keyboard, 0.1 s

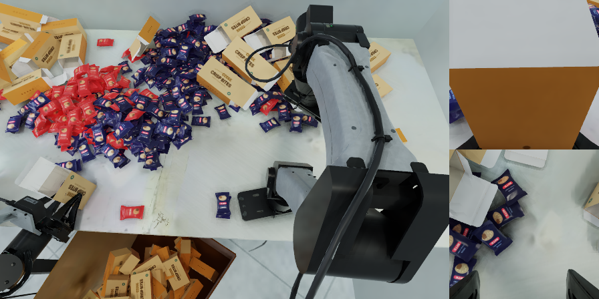R 204 462 328, 36 91 22, 68 -10 -73, 63. L -368 550 148, 32 20 92, 94 2 -33, 40. Camera 599, -1 90 44, 100 1 0

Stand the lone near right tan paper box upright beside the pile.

R> d9 s3 e2 L> x1
